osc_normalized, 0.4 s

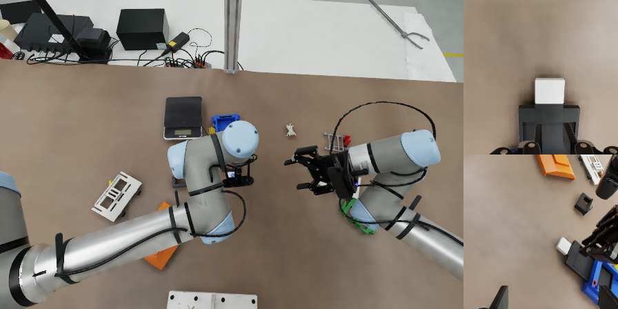R 447 -222 141, 1 71 -71, 65 53 54, 88. L 507 -40 56, 17 3 -99, -16 99 1, 25. Camera 255 -28 725, 40 -1 -92, 4 -100 3

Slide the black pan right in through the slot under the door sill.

[0.000, 0.000, 0.000, 0.000, 0.000, 0.000, -1.00, 0.137, 0.018, 0.009, 0.003, 0.001, -0.013, 0.44]
